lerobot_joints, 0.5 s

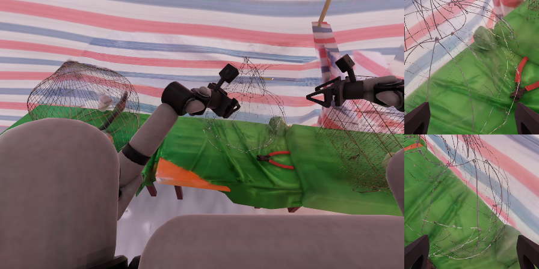R joints -4 52 24 -111 26 38 -61, 590 -349 413, 66 56 -50, 67 -74 5, 69. L joints -15 24 -25 -132 16 59 -22, 548 -39 400, 54 -70 -47, -81 -57 -9, 68. Torso joints 360. Base. Camera 64 62 735, 69 0 -72, 0 -100 1
{"right_j1.pos": -3.9, "right_j2.pos": 51.9, "right_j3.pos": 24.4, "right_j4.pos": -110.9, "right_j5.pos": 26.1, "right_j6.pos": 38.0, "right_j7.pos": -60.8, "right_grip.pos": 77, "left_j1.pos": -15.1, "left_j2.pos": 24.3, "left_j3.pos": -24.6, "left_j4.pos": -132.4, "left_j5.pos": 16.1, "left_j6.pos": 58.6, "left_j7.pos": -22.1, "left_grip.pos": 75, "t1.pos": 360.0, "forward.pos": 0.0, "left.pos": 0.0, "turn_left.pos": 0.0}

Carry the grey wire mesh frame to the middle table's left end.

{"right_j1.pos": -3.9, "right_j2.pos": 51.9, "right_j3.pos": 24.4, "right_j4.pos": -110.9, "right_j5.pos": 26.1, "right_j6.pos": 38.0, "right_j7.pos": -60.8, "right_grip.pos": 78, "left_j1.pos": -15.1, "left_j2.pos": 24.3, "left_j3.pos": -24.6, "left_j4.pos": -132.3, "left_j5.pos": 16.1, "left_j6.pos": 58.6, "left_j7.pos": -22.1, "left_grip.pos": 75, "t1.pos": 360.0, "forward.pos": 24.3, "left.pos": 5.1, "turn_left.pos": 0.3}
